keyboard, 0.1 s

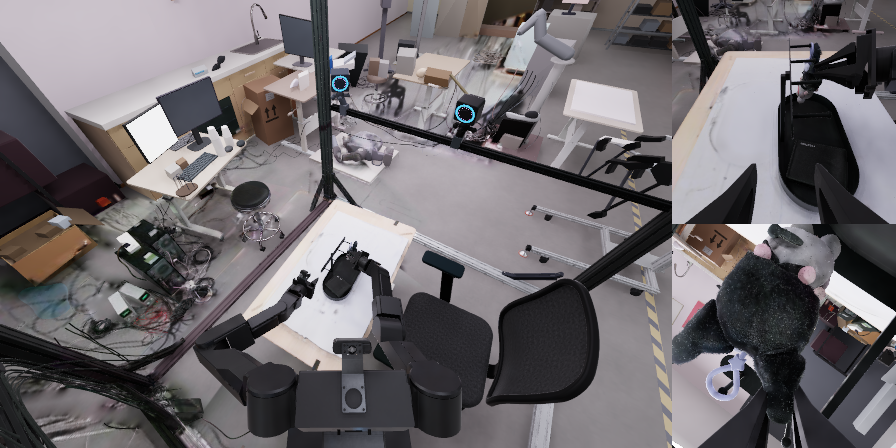R 46 1122 777, -65 27 71, -48 58 -66, 14. L -128 1066 608, 46 34 82, 87 0 -49, 40. Camera 1276, -2 75 66, 100 2 0

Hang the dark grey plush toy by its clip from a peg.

R> a2 w2 x14 L> x1
